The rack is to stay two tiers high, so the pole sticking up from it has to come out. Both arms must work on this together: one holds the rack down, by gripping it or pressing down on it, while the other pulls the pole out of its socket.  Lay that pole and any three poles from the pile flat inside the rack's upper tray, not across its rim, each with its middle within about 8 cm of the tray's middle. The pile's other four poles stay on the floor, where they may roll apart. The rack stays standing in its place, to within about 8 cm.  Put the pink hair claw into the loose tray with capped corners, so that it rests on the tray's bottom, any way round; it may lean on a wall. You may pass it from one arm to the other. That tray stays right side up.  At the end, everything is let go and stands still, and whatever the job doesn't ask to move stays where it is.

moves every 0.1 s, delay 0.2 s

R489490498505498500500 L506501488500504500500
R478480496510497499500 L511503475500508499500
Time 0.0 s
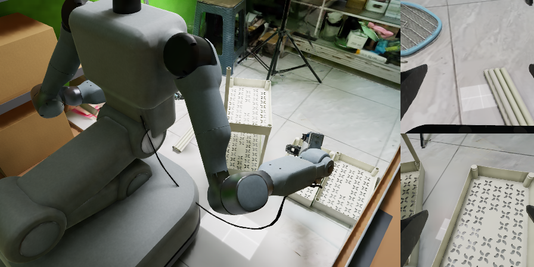C542 R610709459521558579596502473102e523639351 L480709559558559556570500428102e365652460

R474477493511497499494 L514504467500509499494
R473476493511496500494 L513504467500509499494
R475475494511496500492 L515503467500510499493
R475476494511496499495 L513504468500510499500
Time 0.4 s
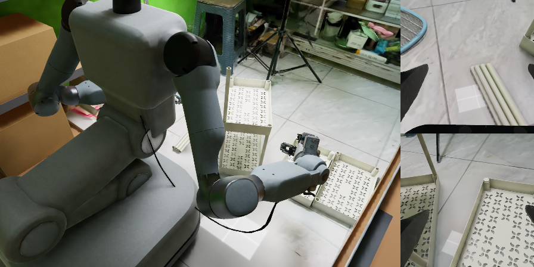C542 R602701457517546587597505478099e515638348 L484710550564558550562500422099e362649460

R474476495512496499494 L514503468500509499495
R474477495512497499500 L513504468500509499500
R474477495511497499495 L514504467499510499495e493496508
R473476496511496500500 L512505468500509499500
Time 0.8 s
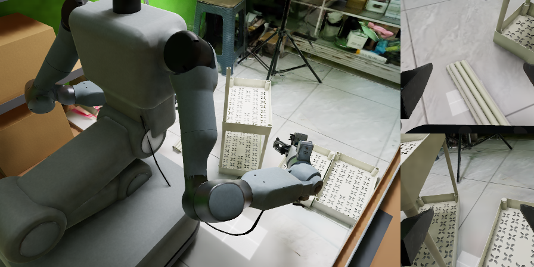C542 R591691456512531594599507485091e507637345 L490711537571557542551499414092e359647462

R474475497512496499494 L513505468500509499494
R474476497512496499500 L513506467499510500500
R473477498512496500494 L513505468500510499494
R474477498512496499500 L514503469501509499500
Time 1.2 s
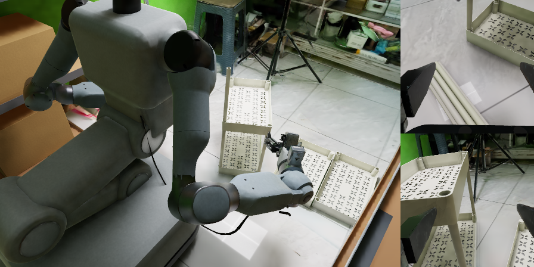C542 R579681455506514599599508492085e499637344 L495713524577556532539498408086e357646464

R474477499511497499495 L513505468500509499495
R473477499511497500500 L514503468500510499500
R472476500511496499495 L513505469500509499495
R472477501511496499500 L514504469500509499500
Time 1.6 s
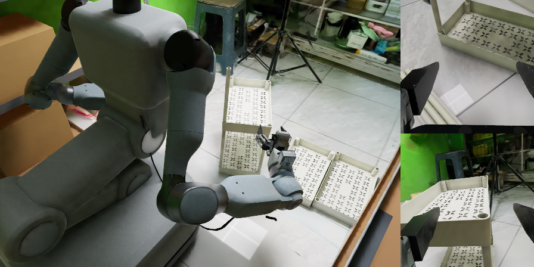C542 R568671454501496600600508499080e492637345 L500714512581554522527498404080e357646466

R472477501511496500494e494494496 L513505469500510499494
R471477502511496500500e496493495 L514503469500510499500
R469479502511495499494 L513504469500509500494
R470478503512496499500 L513504469500509499500
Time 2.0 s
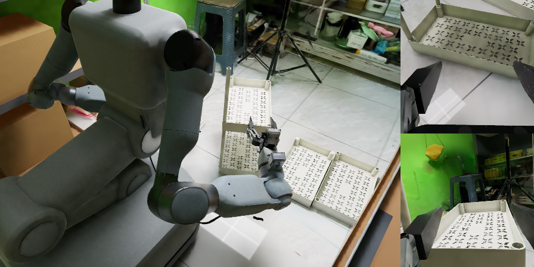C542 R558661454496480598600506506074e487637345 L506715499584553511514498401074e358648469

R472478504511496500495 L513504468500509499495
R472476505511496500500e496498499 L513505469500509499500
R474478504511496499495e499498498 L513503471500509499495
R476484503509496499500 L510503476500507499500
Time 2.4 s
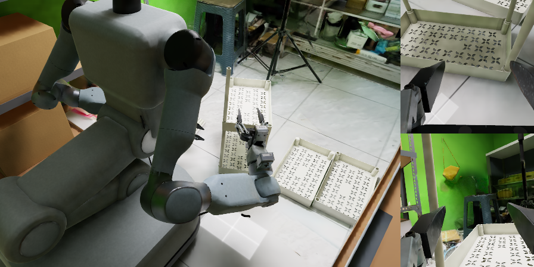C542 R546652455490464593599504512068e484637346 L511717487586552500501499400068e361650471

R482486503507497500500 L508502481500506499500
R490491503504498500500 L505502488500504500500
R492493502504499500500 L504502491500503500500
R491492502504499500500e501499499 L504502489
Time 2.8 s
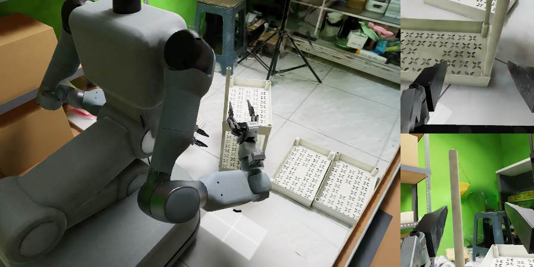C542 R538646456486454588598502517064e482637346 L514717478586551492492499400065e364652472

R490492502504499500500e502498498 L504502490500503500500
R492494502503499500500 L504501492
R493495501502499500500 L503501494500502500500
R493495501503499499500 L503501492500502500500
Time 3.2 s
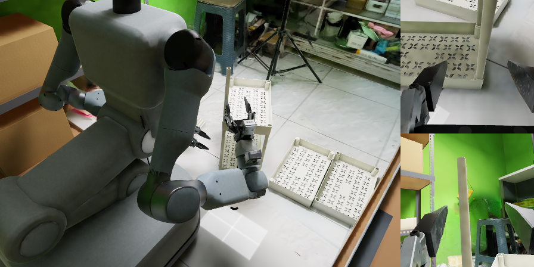C542 R534643457484450585598501519064e482637346 L516718474586551489488499401065e365653473

R493495501503499499500 L503501493500502500500
R494495502503499500500 L503501492500502500500
R496496501 L501502495
R498498501 L500501498
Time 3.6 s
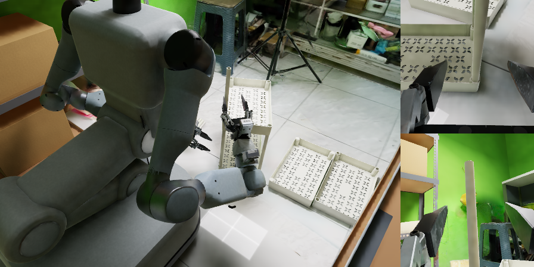C542 R532641457483447583598499520064e482637347 L517718472585550487486499401065e366654473

hold
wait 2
R497492509 L510506498
R495486519 L520512496
R494484521500499500487 L523514495500501500487
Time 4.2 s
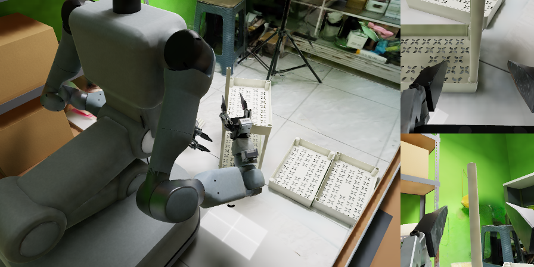C542 R531640458483446582598499520064e481638347 L518719471585550486485499401065e368655473

R495487518500499500487 L518513497500501500487
R496490514500500500492 L514511498500500500492
R497494508 L508506498
R498495506500500500488 L507505498500500500488
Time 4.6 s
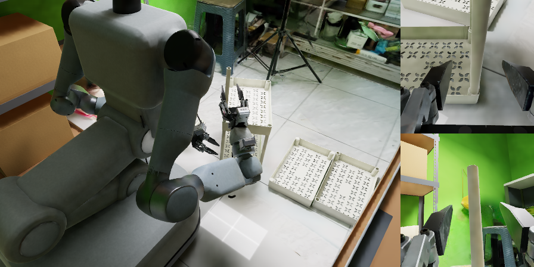C542 R529635466482446582598499520053e481639348 L526723470585550486484499401053e375659473

R499496508500500500488e505500499 L508505499500500500488
R498495508500500500492e505501499 L508505498500500500492
R497496507 L506504499e506503507
R498496506 L506504499e506503509
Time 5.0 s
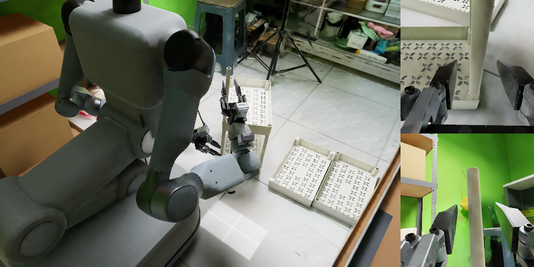C542 R529633469483446582598499520041e481639348 L529725469585550486484499401042e379660472

R499496506 L506504499
R499496506 L506504498
R499498504500499500460 L504502498500500500460
R499499502500499500460 L502501499500500500460
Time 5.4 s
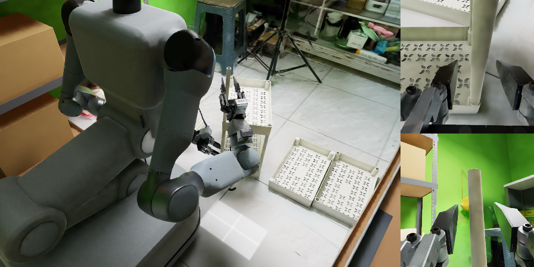C542 R528631471483446582598499520041e482640349 L532727469585550486484499401041e381661474

R500501501500500500473 L500500500500500500473
R500501500500500500487 L500500501500500500487e500500506
R500501500500500500487 L501500500500500500487e500500506
R500501500500500500487 L501500500500500500487
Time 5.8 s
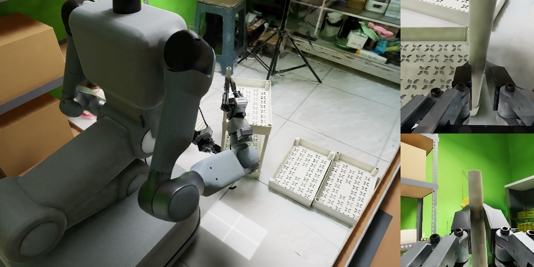C542 R528630472482446582598499521014e482640349 L532727468585550486484499401015e382662474

R500492500
R500483500
R499476500
R499476500
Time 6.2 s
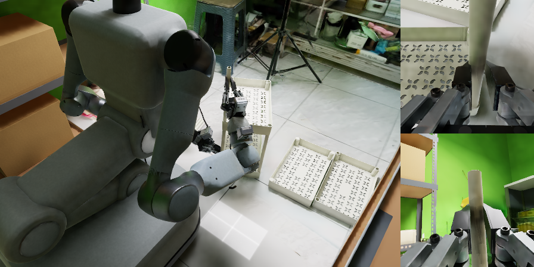C542 R528629472483446582598499520014e482640349 L533727468585550486484499401015e382662475

R499476499
R500476499
R500485499
R500494499
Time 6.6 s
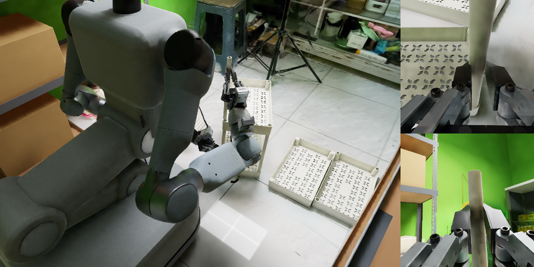C542 R528619472482446582598499521014e481637346 L533727468585550486484499401015e382662476

hold
hold
R509504511492498502490 L499500500500500500539
R517509523484496505490 L500500500500500500539
R518509526482495504490 L489494502500500500536
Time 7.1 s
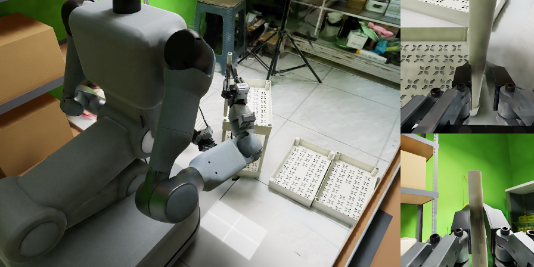C542 R529617473482448583598501521014e483636345 L533727468585550486484499401017e381661476

R517508525482495503490 L479487504500500500516
R517509524483495503490 L474487511500498501505
R517509523483494503490 L476488517499496502500
R517510523482494504490 L481494525497492503500
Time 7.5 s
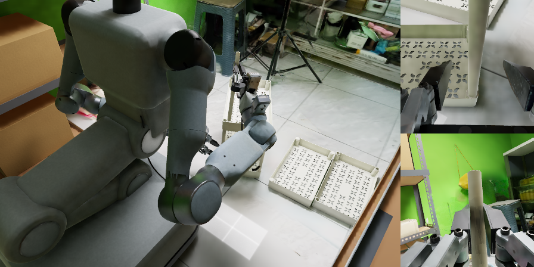C542 R536622483480470593596515526014e498634342 L527725470585551486484499401056e377659476

R517510522483495503490 L486498530496490504500
R516511521483495503490 L489502532496489506500
R517512521482495504490 L491503534496489506500
R516513520483496503490 L493503533496489505500
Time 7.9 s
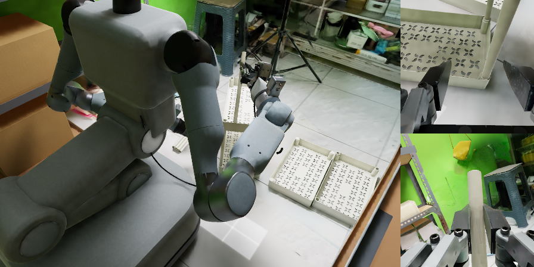C542 R543628492473494596592529528014e518631342 L520723479583555492495493400056e370656475

R516514520483496503490 L492505534496489506500
R517518521485499501490 L492505533496489506500
R519520522487503497490 L492504534496489506500
R516523522487503497490e542471514 L491505533496489506500
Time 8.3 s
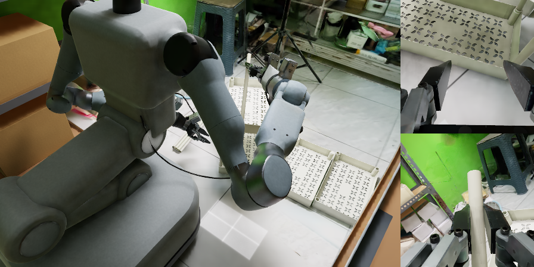C542 R550634501468517593589540523014e538625348 L516726492578563501512487402056e371656473

R515522521487503497490e546465515 L491505534496489505500
R516528518486504497490 L491506534496489505500e506503504
R514528518486504498490 L490507535497489505500e506503507
R513527517486503497490e525496527 L489508534498490506500
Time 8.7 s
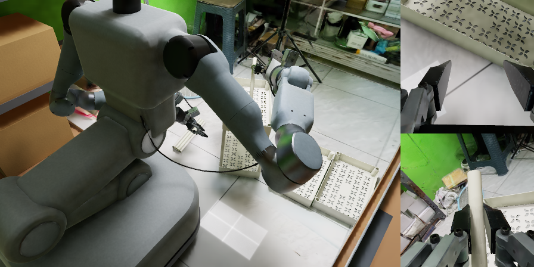C542 R557644509474536590591540510014e554617355 L512729505572569508528481406056e374658470

R512526517487503497490e524498528 L488509532497489507500
R513529515486504497490 L490507530498486507500
R511529516486504497490 L489507529499484507500e507504512
R512529515486503496490e532471534 L489508526499484508500e501501533
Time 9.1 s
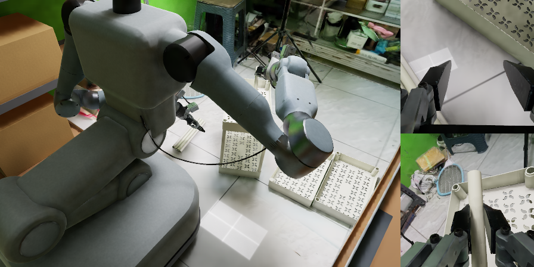C542 R563656515481555581593537496014e563615366 L508732518563576515545481413056e377660472

R513530514486504496490 L488509527501486509500
R514531514486504496490 L492507524500486508500
R512531514485503497490e524474545 L489509524499485509500e516505516
R511530510489503497490e517483536 L490508524500487508500e517506512
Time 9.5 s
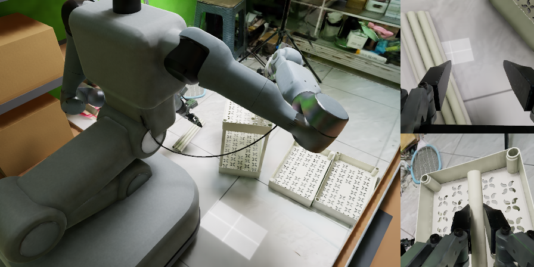C542 R567669521489571569593531483014e574608379 L503736529548583527567486427056e381661477

R510525507494502497490 L493507520500489506500
R505523504495501499490 L493506516500490505500
R503512502 L496503511500494503500
R502509501e504489507 L496503509500496502500e501499517
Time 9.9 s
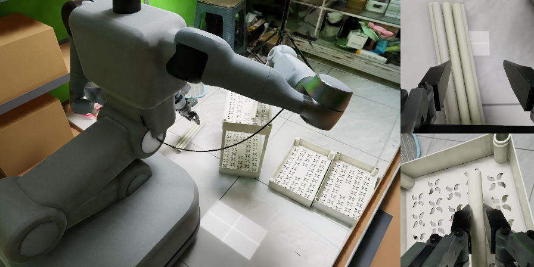C542 R571680525493581559594526476014e580603392 L499739537533588534580493440056e387663481

R501511501e505487506 L495504510500495503500e501498521
R502513499 L495503510501496503500
R501510500 L498502507500496502500
R500508501 L497503506500496502500e502498515
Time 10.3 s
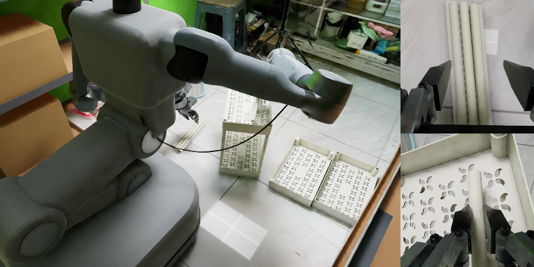C542 R571684525494581558594525475014e581601395 L496741541527589536584496447056e389664486

R500509500e503491506 L497502507500496502500e500497521
R500509500e504488507 L496502508501498502500
R501507500 L498502506500497501500
R500504501500500500514 L498502504e500496517
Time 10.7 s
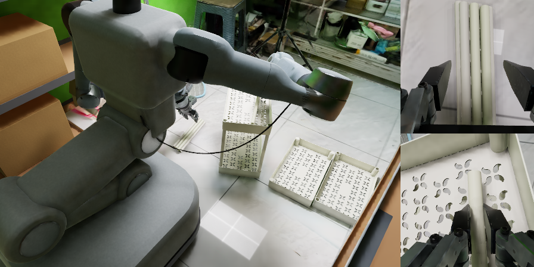C542 R571687525494581558593525475014e582600396 L495742543523590537587498451056e390663490

R500501501500500500514 L500500503e497494523
R500500501500500500511e502493503 L499499503
Re502493503
hold
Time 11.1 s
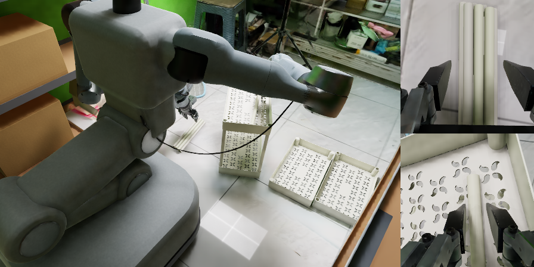C542 R572689525494582557593525475025e582599397 L495742545521590537589499454056e390662495

hold
hold
hold
hold
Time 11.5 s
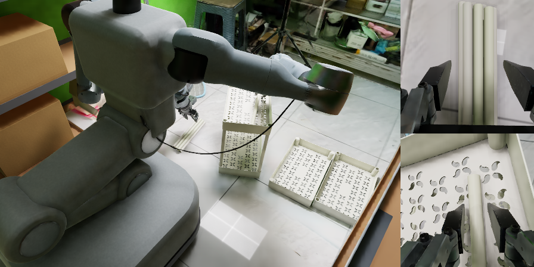C542 R572689525494582557593525475026e582597398 L495742545521590537588499453056e390662496

hold
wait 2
R501489496 L504509503501501501500
R502477492 L507519505
R505472490503501500500 L506526503e509498515
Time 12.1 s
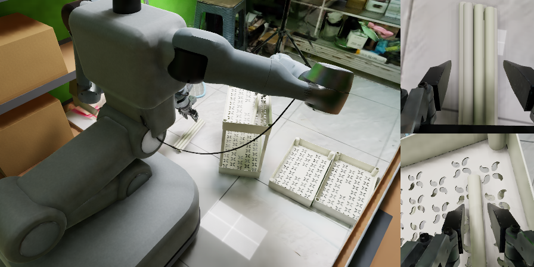C542 R571689525494582557594525475026e582597397 L495743545521590538588499453056e391662496

R506472490505502500500 L503527502e507497516
R507477487508504500507e495485471 L500522502
R507477487511506500507e492486468 L499517500
R508483482511507501510 L500511499
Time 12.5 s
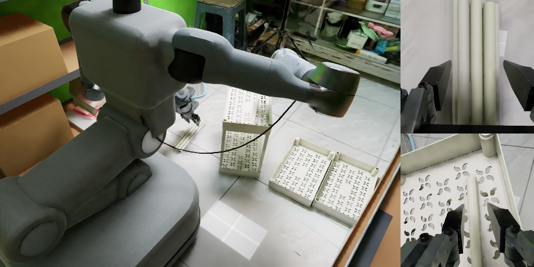C542 R574679521495579562593526474027e581593389 L497751547521590538588500453056e394662500

R508484482512507501507 L501508499
R509487479512508501510 L501504500500500500460e501497510
R508487479513508501507 L501501500500500500460e499496512
R509488479513508501510 L500499501500501500460
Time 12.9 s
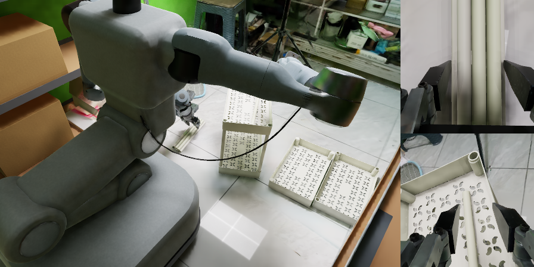C542 R579670516502566575589532469039e577588375 L497756546520590538588500453050e395662501

R509489478512508501507 L500500499500500500460
R516482469513508501500 L500476499500500500460
R522474461515509502500 L501452499500500500460
R516486473508506501500 L506462502
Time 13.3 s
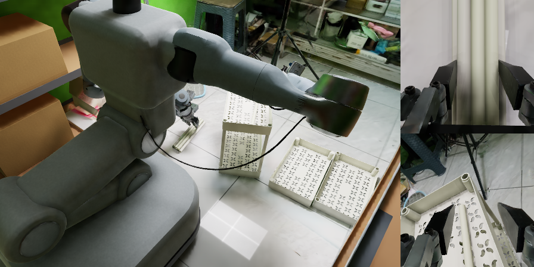C542 R584662507511549587585540466049e571584363 L496754546520590538588501453042e394661504

R502500491 L506485501e497497506
R497500500 Le498497506
hold
hold
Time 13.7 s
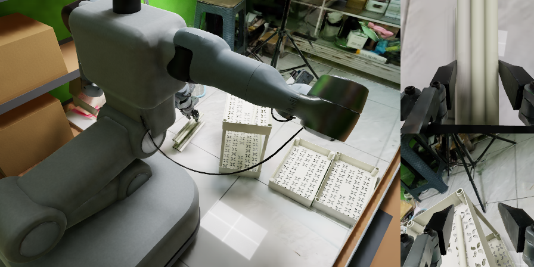C542 R589657499517540590582545465050e565580356 L497744546520590538588500453042e392660505

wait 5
L511480506496500499490
L523460512493500498490
L533445522495500496490
L533445520494500497490e524489533
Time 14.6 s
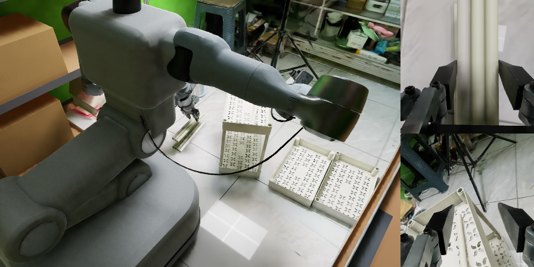C542 R588658499516540590582545465050e565580356 L499740546520592534588498453042e394659508

L531447519493500497490e526485538
L531446524495500498490
L531448520494500498490
L532448520494499497490e530479534
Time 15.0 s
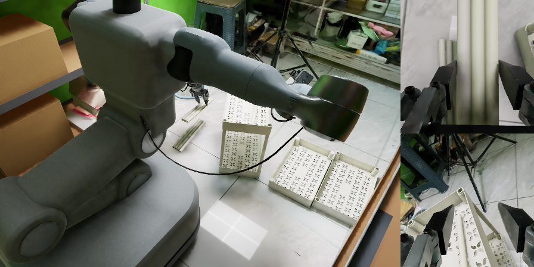C542 R588657499516540590582545465050e565580356 L511719553523595523588490453043e404655519

L530449520494499497490e528472539
L528449521494500498490
L531450514492500498490
L532450511492499498490e525448545
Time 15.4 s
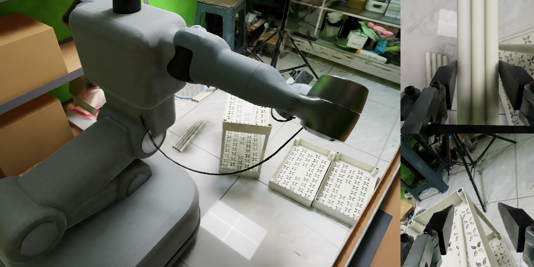C542 R588657499516540590582545465050e565580356 L523698559526596513587482455043e416646532

L533452505495498498490e525451537
L534455498498498498490
L531468486503498498490
L525479481507497499490e520480508
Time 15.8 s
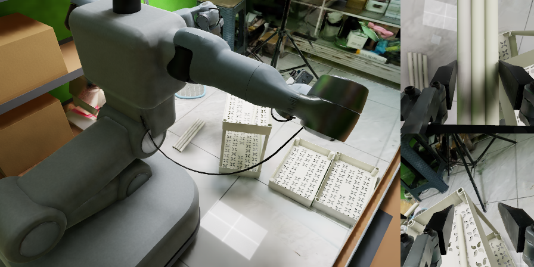C542 R588657499516540590582545465050e565579356 L537678560529596503587474459043e426630546

L514491483505499500490e510481509
L512495480506499499490
L512498475507497499490
L515501461507499499490e518493499
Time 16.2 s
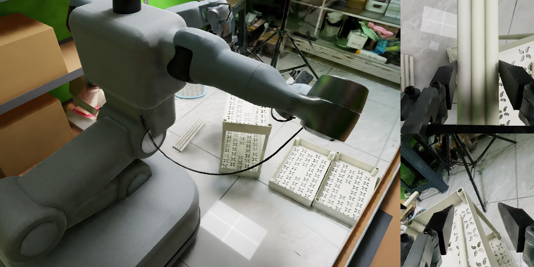C542 R588657499516540590582545465050e565579356 L545670554531595511589476461043e434622549

L513503462507499499490e518489500
L511503466507498499490
L511504465507498499490
L511509466507498499490e526483497
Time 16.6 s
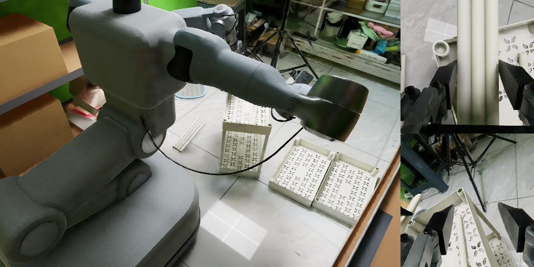C542 R588657499516540590582545465050e565579356 L550670541531593522590478463043e441619548

L511512469508498499490e528482496
L508518477506499500490
L505520483503500500490
L503520491e511493497
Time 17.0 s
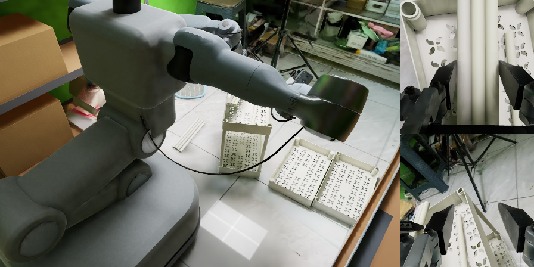C542 R588657499516540590582545465050e565579356 L555674528532589532591480465043e450614547

L502512493501500501490e510483502
L502508501
L502510501
L500512500e503490502
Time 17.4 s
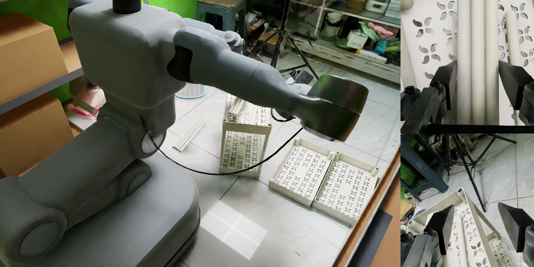C542 R588657499516540590582545465050e565579356 L556680523531589533592481464043e455611546

L501510499e505485503
L502506503
L501507502
L501508500e504491501
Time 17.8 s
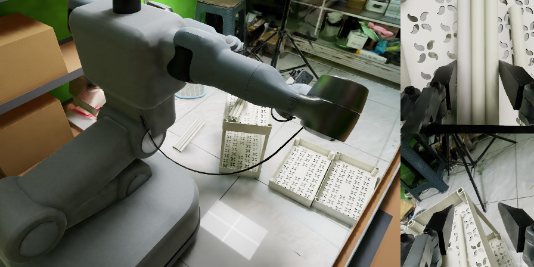C542 R588657499516540590582545465050e565579356 L556684523531589534592481464043e456608546

L501509499e505489501
L502503502501500499515
L501501502500500500515
L501500501500500500513
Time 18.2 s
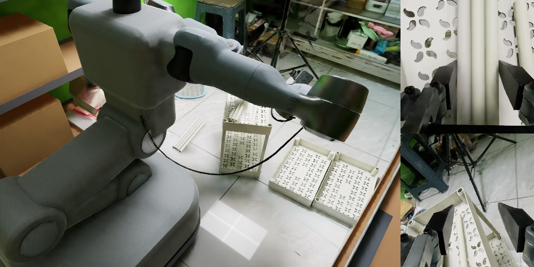C542 R588657499516540590582545465050e565579356 L556687523531589534592481464043e458606546

Le503493501
Le502493501
L501499501
hold
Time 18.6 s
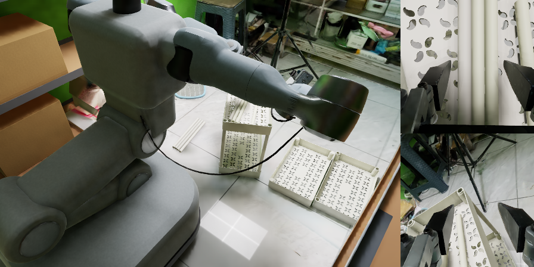C542 R588657499516540590582545465050e565579356 L556687523531589534592481465056e458605546

hold
hold
hold
hold
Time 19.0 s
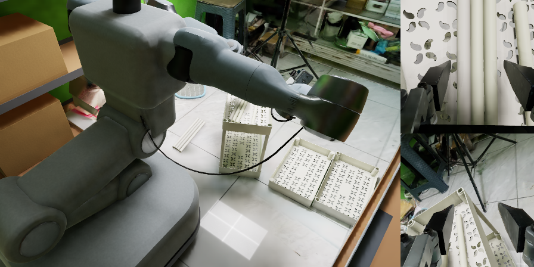C542 R588657499516540590582545465050e565579356 L556687523531589534592481464056e458604547

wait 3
L495476502500502501500
L490453503500503502500
L487455505502509504500
L482474504503515507500
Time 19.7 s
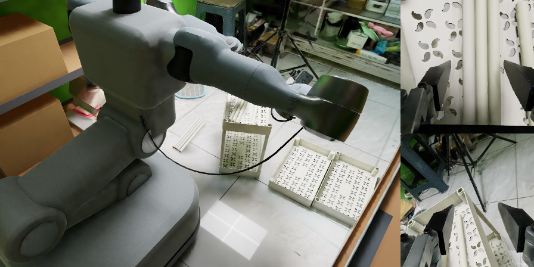C542 R588657499516540590582545465050e565579356 L554682524530590533592483463056e457601548

L474489506504516509500e486470512
L472495508504516509500e486469511
L468500510505517510500
L465503510504517510500
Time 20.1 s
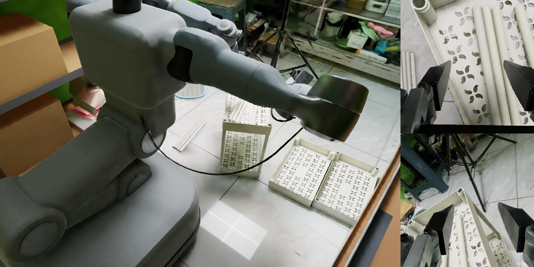C542 R588657499516540590582545465050e565579356 L546673525527591531584494445056e452590553

L464506507503516509500
L465507507504515509500
L465510507504514508500e483483506
L466511507503513507500e482482506
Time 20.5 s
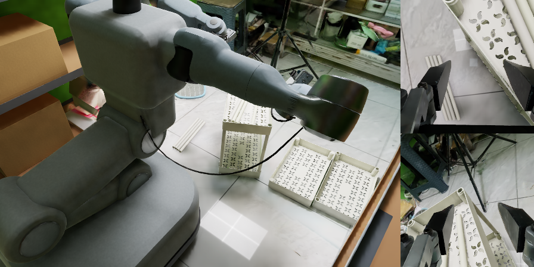C542 R588657499516540590582545465050e565579356 L532675529521593531568509427056e444583557

L465512508503512507500
L465513506503512507500
L465514505501510508507
L465514505499508509507e487488502
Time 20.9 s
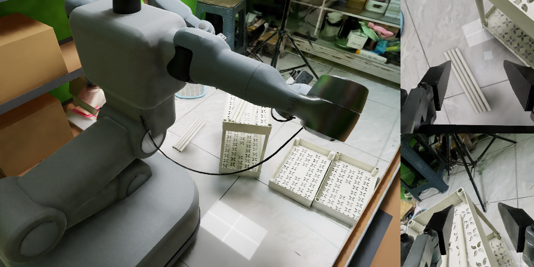C542 R588657499516540590582545465050e565579356 L519679532517593531552518417056e436578559

L467515507499506509512e490487502
L466515508500506509508
L466516506499506509512
L466516505499505508508
